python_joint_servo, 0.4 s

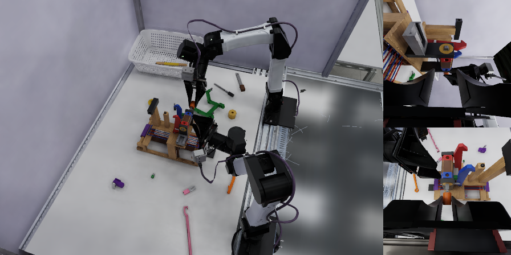R joints 18 98 87 -52 -55 -56, 328 -68 210, 0 87 -49, 100 -2 -3, 20. L joints -59 91 28 64 -48 -89, 295 15 202, 98 -18 1, -1 1 100, 54. Camera 126 621 1074, 16 -55 -82, -96 -28 -1
right.servo_j([0.311, 1.713, 1.518, -0.904, -0.967, -0.970])
right.gripper.move(0.020)
left.servo_j([-1.027, 1.590, 0.497, 1.114, -0.844, -1.546])
left.gripper.move(0.054)

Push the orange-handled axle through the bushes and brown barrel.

right.servo_j([0.330, 1.714, 1.517, -0.875, -0.953, -0.936])
right.gripper.move(0.000)
